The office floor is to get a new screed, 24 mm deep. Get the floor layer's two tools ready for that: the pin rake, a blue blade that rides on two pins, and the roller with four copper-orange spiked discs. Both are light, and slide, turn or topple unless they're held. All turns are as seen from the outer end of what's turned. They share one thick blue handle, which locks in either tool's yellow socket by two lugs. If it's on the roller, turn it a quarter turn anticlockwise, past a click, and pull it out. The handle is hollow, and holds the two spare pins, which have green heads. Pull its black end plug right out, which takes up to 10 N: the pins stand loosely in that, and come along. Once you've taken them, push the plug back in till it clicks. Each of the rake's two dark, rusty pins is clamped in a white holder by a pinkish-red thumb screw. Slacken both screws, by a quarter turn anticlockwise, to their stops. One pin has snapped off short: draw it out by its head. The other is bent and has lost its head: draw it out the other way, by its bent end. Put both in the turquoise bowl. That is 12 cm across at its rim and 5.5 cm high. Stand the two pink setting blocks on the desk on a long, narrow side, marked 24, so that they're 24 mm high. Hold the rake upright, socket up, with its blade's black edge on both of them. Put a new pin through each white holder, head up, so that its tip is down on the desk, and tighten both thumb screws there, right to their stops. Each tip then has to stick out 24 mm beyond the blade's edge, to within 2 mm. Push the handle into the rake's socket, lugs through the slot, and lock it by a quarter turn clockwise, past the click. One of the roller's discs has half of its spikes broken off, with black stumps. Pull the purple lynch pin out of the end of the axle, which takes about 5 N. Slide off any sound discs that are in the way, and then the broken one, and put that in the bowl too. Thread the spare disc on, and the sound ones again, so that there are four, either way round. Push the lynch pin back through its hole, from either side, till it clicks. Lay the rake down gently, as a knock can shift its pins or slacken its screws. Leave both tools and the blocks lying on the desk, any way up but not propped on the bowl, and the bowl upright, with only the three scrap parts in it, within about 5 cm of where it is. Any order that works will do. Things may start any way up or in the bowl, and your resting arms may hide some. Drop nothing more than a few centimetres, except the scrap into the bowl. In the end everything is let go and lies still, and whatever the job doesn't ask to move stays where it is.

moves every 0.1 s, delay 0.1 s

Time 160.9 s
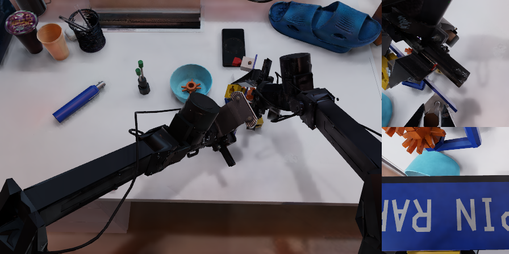C563 R524680365430556544473536411034 L525673340559563551546526415011

L483484522
L483492525
L484498527
L483498530
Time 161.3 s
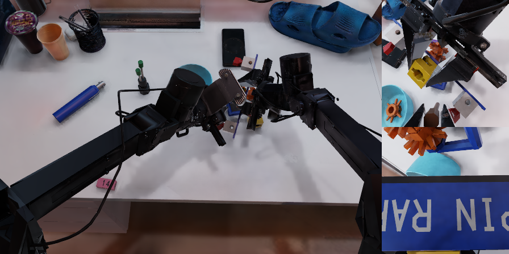C563 R524680365430556544473537411034 L519667349558562552548526416011

L481500532
L482502531
L483505530
L484509529
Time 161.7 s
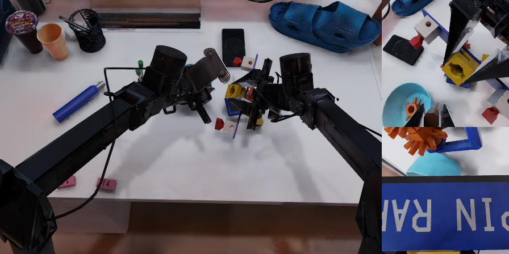C563 R524680365430556544473537411034 L510669364558563552548525416011

L485512529
L485514528
L486517526
L489518522
